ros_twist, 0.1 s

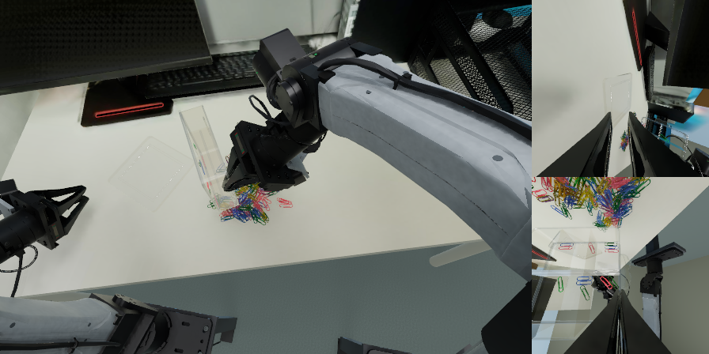R 231 114 157, -33 66 -68, -86 -50 -6, 3. L 202 428 76, 83 -21 -52, 49 -20 85, 23. Camera 62 1 553, 43 14 -89, 16 -98 -7

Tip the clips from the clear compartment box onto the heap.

right_twist: {linear: {x: 0.010, y: -0.028, z: -0.035}, angular: {x: 0.55, y: 0.24, z: 0.02}}
right_gripper: {position: 0.000}
left_twist: {linear: {x: 0.000, y: 0.000, z: 0.000}, angular: {x: 0.00, y: 0.00, z: 0.00}}
left_gripper: {position: 0.024}
